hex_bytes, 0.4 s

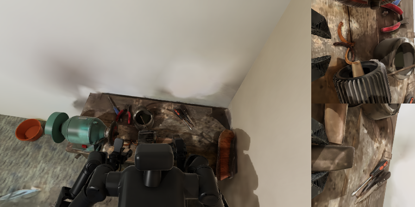R 127 1227 467, -1 67 74, 100 -6 7, 47. L -208 1208 416, 16 79 59, 97 0 -26, 35. Camera 1297, -1 84 54, 100 1 0

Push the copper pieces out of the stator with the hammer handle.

657A5B75877C771A17F66800800800800800800A36
